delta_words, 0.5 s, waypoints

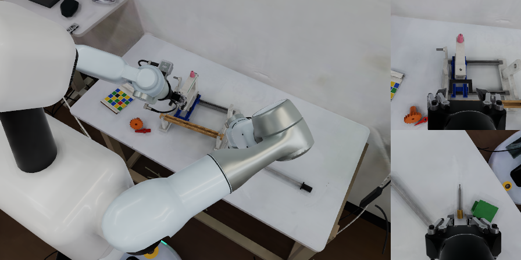R 123 1167 586, -3 100 7, -93 0 -37, 27. L -95 994 788, 19 88 44, 92 1 -40, 71. Camera 1183, -2 84 55, 100 2 0

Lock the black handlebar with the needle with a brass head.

R down 3 near 1 tipaway 0 open 1 L up 1 tipaway 0 open 1
